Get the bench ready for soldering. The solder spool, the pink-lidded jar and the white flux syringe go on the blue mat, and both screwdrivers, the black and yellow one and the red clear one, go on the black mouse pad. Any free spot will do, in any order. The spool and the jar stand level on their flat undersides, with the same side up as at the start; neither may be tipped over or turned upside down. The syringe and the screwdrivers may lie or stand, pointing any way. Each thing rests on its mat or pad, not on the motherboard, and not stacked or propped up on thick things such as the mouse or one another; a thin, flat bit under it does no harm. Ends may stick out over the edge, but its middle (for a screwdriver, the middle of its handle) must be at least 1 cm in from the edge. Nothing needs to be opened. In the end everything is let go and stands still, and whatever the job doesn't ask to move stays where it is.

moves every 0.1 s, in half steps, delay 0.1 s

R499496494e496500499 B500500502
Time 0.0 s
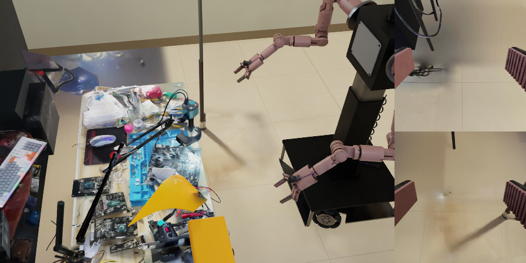C543 R560879771427567489486501599082e686823791 L594878549426566488484499599083e721822564 E500534

R494488473494498499500e488500500 L503504496
R490476448486496496500e474498500 L505504497
R485462427483494493500e462496500 L502502498
R486448411481494493500e449492500
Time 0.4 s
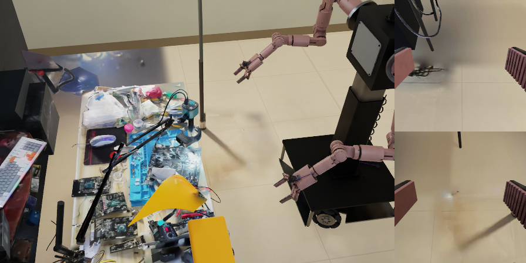C543 R560876763429569483485509598082e682822791 L594878549426566488484499599083e721822564 E500534

R491438399479494489500e441488501 L503502496
R498430394478492486500e431484501
R506422396478492484500e427478501
R519420402483492481500e421472500
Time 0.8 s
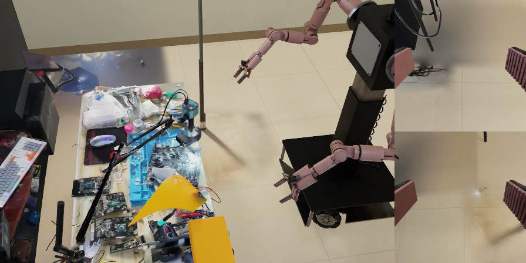C543 R559862741438571468483528594082e669819792 L594878549426566488484499599083e721822564 E500534

R530418414489492480500e417466499
R541420431493494477500e417458501
R548422453499498478500e417452501
R550428477505502479500e421446502
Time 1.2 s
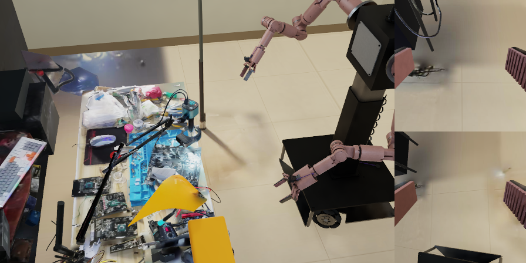C543 R568846725454579459487539591082e652812792 L594878549426566488484499599083e721822564 E500534

R553434500511506479500e425440503
R549436522517512484500e428436505
R546440542520516487500e436432506
R541444559524518490500e444432508
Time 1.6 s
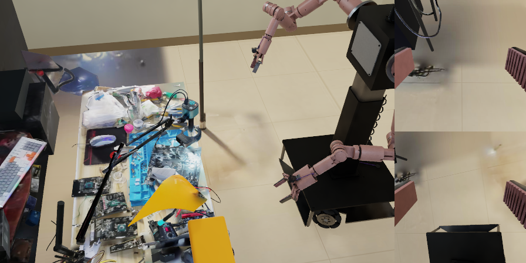C543 R579834725464588468499534594082e637800793 L594878549426566488484499599083e721822564 E500534

R535444572523520493500e450434506
R529446577523522497500e460438510
R524450581524524500500e466440509
R520452578522524501500e472446508
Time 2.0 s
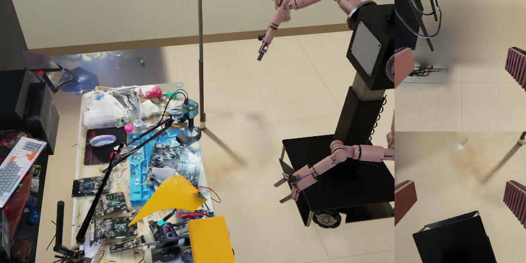C543 R589821743468594493520514597082e626785795 L594878549426566488484499599083e721822564 E500534

R516456567517520505500e479454507
R514464555514518504500e485464508
R510474542512514504500e489474504
R505484523508506503500e493484503
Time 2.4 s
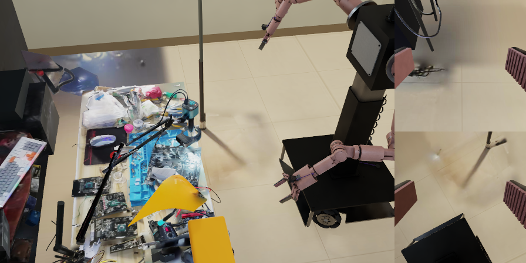C543 R592813756467594509534503594082e622776796 L594878549426566488484499599083e721822564 E500534

R501494506e498496502
hold
hold
hold
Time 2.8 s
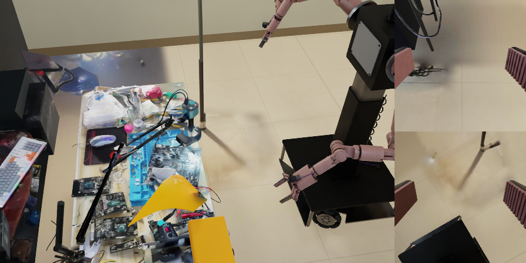C543 R593811759466593513537500593082e620774796 L594878549426566488484499599083e721822564 E500534

hold
B505499503
B509497507
B514496509
B517495511
B518494511
B518494511
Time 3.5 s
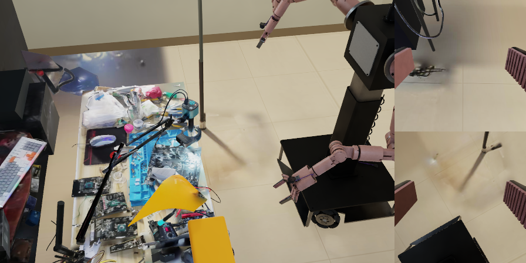C543 R590811758466593513535500594082e617774795 L593878548426566487483499598083e720822565 E500534

B518494512
B518494512
B518494512
B518494512
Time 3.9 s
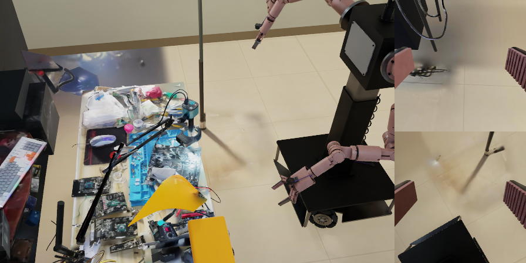C543 R582811755465593512533500594082e608774793 L591878545427566485480499598083e717822565 E500534

B518494512
B518494511
B518494512
B518494512
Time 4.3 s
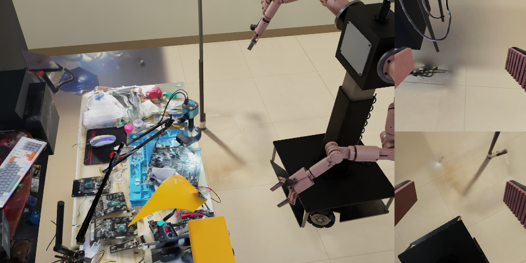C543 R576811752465593511531500595082e601774791 L590878543427566484478499597083e715822566 E500534

B518494512
B518494512
B518494511
B518494511
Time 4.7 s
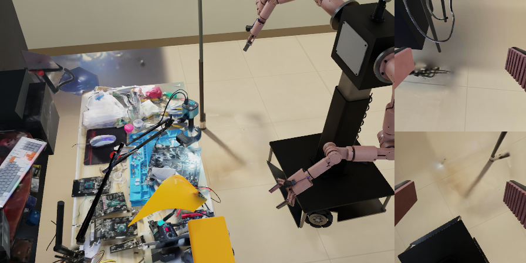C543 R570811750465593510529500596082e595774789 L588878541427566482476499597083e713822567 E500534

B518494512
B518494512
B518494512
B518494512
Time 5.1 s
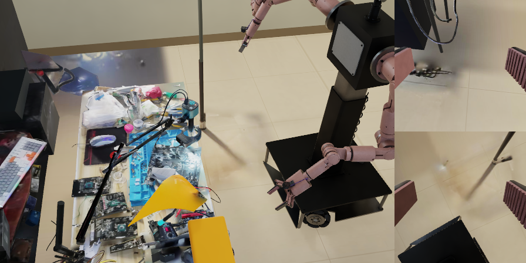C543 R563811747464593509526500596082e586774787 L586878538428566480473499596083e711822567 E500534

B518494512
B517494511
B517494511
B517494512
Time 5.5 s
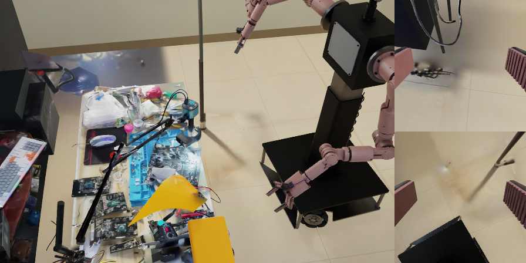C543 R557811744464593509524500597082e579774784 L585878536428566479471499596083e708822568 E500534

B518494512
B518494512
B518494512
B518494511
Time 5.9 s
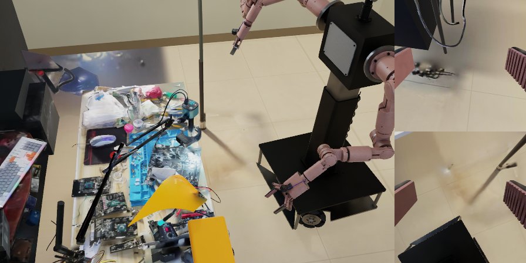C543 R550811741464593508522500598082e572774782 L584878533429566477469499595083e706822568 E500534

B518494511
B518494512
B518494512
B518494512
